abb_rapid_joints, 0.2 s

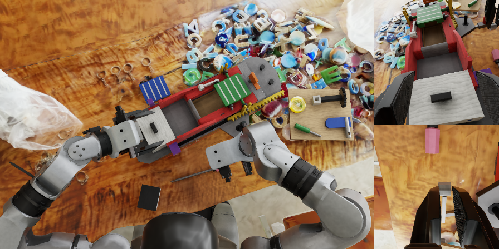R joints -141 -70 121 -25 50 30 63, 230 -119 77, 0 8 -100, 94 35 2, 11. L joints -90 102 -65 -30 -84 22 -32, 267 71 155, 40 -80 -45, -91 -36 -19, 60. Camera 117 -2 846, 23 1 -97, 4 -100 0
T_ROB_R: MoveAbsJ [-141.4,-70.5,120.5,-24.9,49.5,29.8,62.9], vmax, fine, tool0;
T_ROB_R: g_MoveTo 11.4;
T_ROB_L: MoveAbsJ [-89.7,101.9,-65.2,-30.0,-84.0,21.8,-32.3], vmax, fine, tool0;
T_ROB_L: g_MoveTo 59.9;

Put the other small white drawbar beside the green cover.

T_ROB_R: MoveAbsJ [-142.1,-69.7,117.9,-20.3,50.2,29.1,65.7], vmax, fine, tool0;
T_ROB_R: g_MoveTo 0.0;
T_ROB_L: MoveAbsJ [-87.9,103.1,-66.2,-32.6,-83.0,17.2,-30.1], vmax, fine, tool0;
T_ROB_L: g_MoveTo 60.4;
